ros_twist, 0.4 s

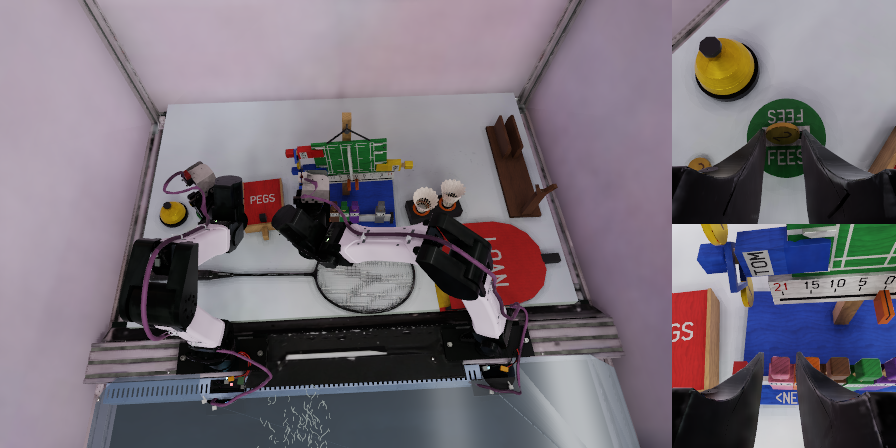R 338 83 121, 95 -2 -30, -3 -100 -4, 23. L 362 361 79, 67 61 -43, 65 -76 -5, 25. Camera -184 38 978, 47 -1 -88, -4 -100 -2

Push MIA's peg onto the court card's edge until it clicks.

right_twist: {linear: {x: 0.002, y: 0.000, z: 0.000}, angular: {x: 0.00, y: 0.00, z: 0.00}}
right_gripper: {position: 0.022}
left_twist: {linear: {x: -0.003, y: 0.001, z: -0.028}, angular: {x: 0.00, y: 0.04, z: 0.01}}
left_gripper: {position: 0.013}
